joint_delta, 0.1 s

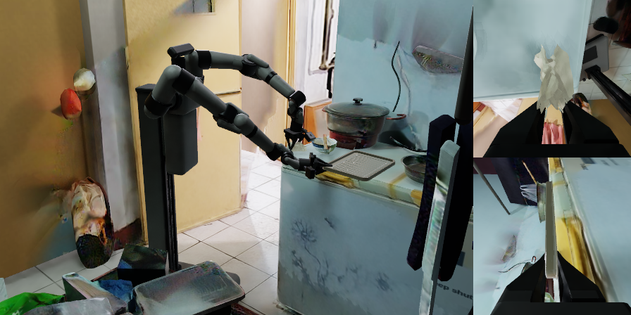R joints -51 -31 -130 -16 -134 -21 -44, 626 137 14, 97 25 -6, -6 -1 -100, 14. L joints -82 35 -95 -64 71 66 -27, 422 303 30, -15 7 -99, -48 -88 1, 24. Camera 870 -1716 726, -32 88 -34, 94 34 0

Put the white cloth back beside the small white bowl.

R500501501497500499503486 L499499500497502500506476
